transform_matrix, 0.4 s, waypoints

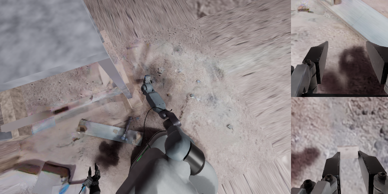R 462 -573 73, 35 -50 -80, -82 -57 0, 22. L 290 331 232, 77 -22 -59, -25 -97 2, 47. Camera 181 -208 1170, 15 -17 -97, -77 -64 -1
right matrix: 0.451 -0.822 0.349 0.462 -0.655 -0.570 -0.496 -0.573 0.606 -0.004 -0.795 0.073; gripper: 0.022
left matrix: 0.580 -0.254 0.774 0.290 -0.132 -0.967 -0.218 0.331 0.804 0.024 -0.594 0.232; gripper: 0.047

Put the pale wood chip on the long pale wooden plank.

right matrix: 0.667 -0.540 0.512 0.412 -0.429 -0.841 -0.328 -0.470 0.609 -0.001 -0.794 0.127; gripper: 0.000
left matrix: 0.580 -0.254 0.774 0.290 -0.132 -0.967 -0.219 0.331 0.804 0.025 -0.594 0.232; gripper: 0.046
